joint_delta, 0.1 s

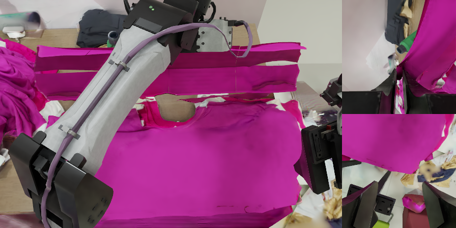R joints -44 63 80 -86 -37 -57, 183 -262 268, 63 22 -75, 33 -94 0, 70. L joints -32 114 123 -55 -23 68, 477 5 291, 74 -1 -67, -67 1 -74, 9. Camera 1 -10 726, 52 -1 -85, -3 -100 -1

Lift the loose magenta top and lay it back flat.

R500500500500500500499 L500497495497499498491
